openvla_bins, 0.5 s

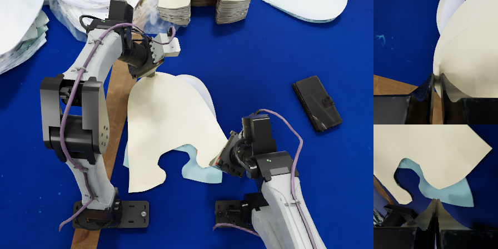R 74 102 819, -42 -4 91, 76 53 37, 0. L -103 -154 882, 54 13 83, 22 93 -29, 9. Camera 865, 2 -28 -96

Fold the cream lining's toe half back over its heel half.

128 128 128 128 128 128 0 149 127 127 128 136 155 0
